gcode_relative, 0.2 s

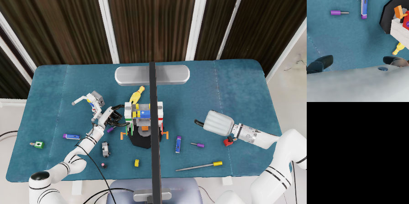R 391 -252 255, 35 20 -91, 20 94 29, 88, tips -14 77 139, -24 150 149, -24 69 86, -40 74 74, -55 78 62. L 482 94 180, -5 -100 1, 100 -5 0, 66, tips -11 84 133, 2 141 152, 10 72 83, 28 75 80, 45 79 71. Camera -43 0 1238, 49 -2 -87, -6 -100 -1

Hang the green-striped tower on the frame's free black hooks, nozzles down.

T1 G91 G1 X-11.8 Y-13.7 Z-20.3 A2.0 B6.5 C-5.3 S82.8
T2 G91 G1 X-0.6 Y-0.9 Z9.3 A0.1 B-0.6 C0.0 S92.6
T2 M100 (thumb) 0.6 -8.2 5.5
T2 M100 (index) -0.7 8.4 -0.8
